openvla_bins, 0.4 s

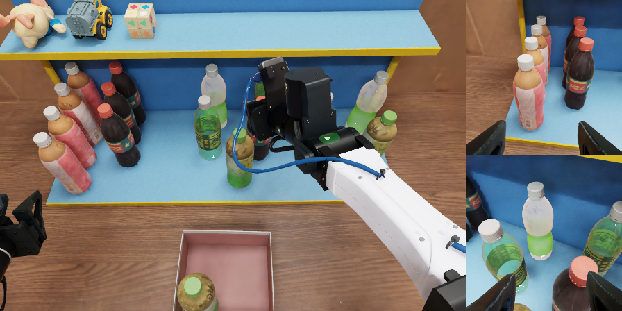R 50 -108 639, -40 -41 82, 89 -38 25, 50. L -351 74 518, -11 -62 77, 99 -10 6, 50. Camera 741, -1 -56 -83

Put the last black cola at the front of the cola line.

152 130 131 124 134 133 139 128 128 128 128 128 128 138
